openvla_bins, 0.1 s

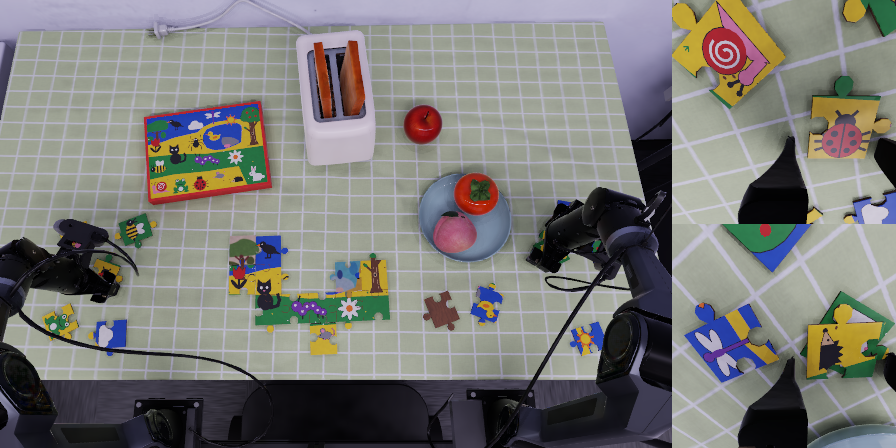R 404 39 853, -1 26 97, -55 81 -22, 75. L -457 112 836, -1 26 97, 96 28 -7, 68. Camera 848, 0 -25 -97

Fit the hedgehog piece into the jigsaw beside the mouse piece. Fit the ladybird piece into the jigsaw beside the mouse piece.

128 128 128 128 128 128 126 128 128 128 129 128 128 108
